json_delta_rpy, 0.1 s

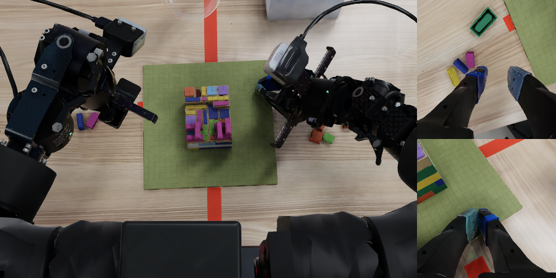R 317 -77 13, 42 67 -62, 85 -53 0, 0. L 272 136 62, 6 -5 -100, -49 -87 1, 22. Camera -15 -2 849, 29 1 -96, -3 -100 -1

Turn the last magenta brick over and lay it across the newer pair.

{"left": {"position": {"x": 2.8, "y": 8.8, "z": -4.9}, "rotation": {"roll": 1.0, "pitch": 1.5, "yaw": -3.7}, "grip": 0.24}}
